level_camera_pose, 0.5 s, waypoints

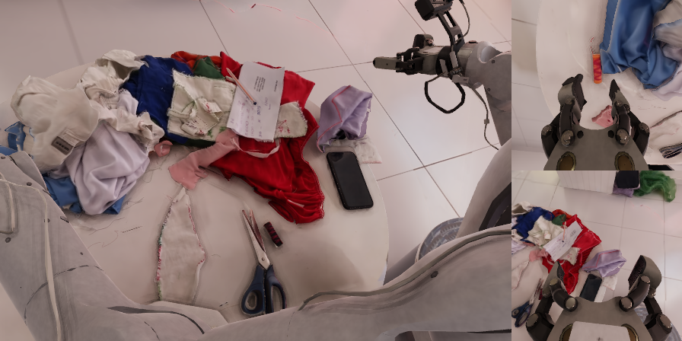R 443 525 673, -48 60 64, 80 1 60, 121. L -215 770 320, -19 95 25, 77 -1 63, 43. Camera 822, 24 81 53, 96 -28 0
R611631418452560564580501560121 L446693330481595525577499563043

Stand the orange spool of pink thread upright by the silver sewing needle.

L446701330481595524578499563027
